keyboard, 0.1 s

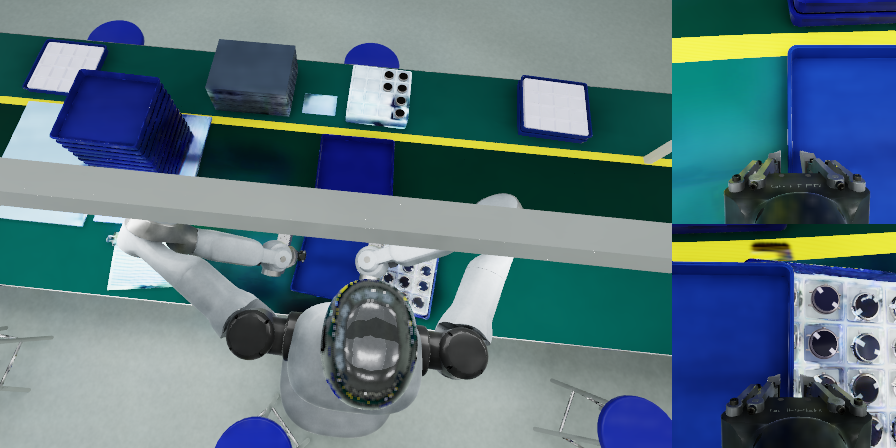R 163 1270 286, 17 97 16, 97 -13 -22, 23. L -112 1309 348, 19 94 29, 97 -13 -22, 24. Camera 1329, 1 94 34, 100 -1 0

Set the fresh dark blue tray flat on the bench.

R> s1 x23 L> a1 x24
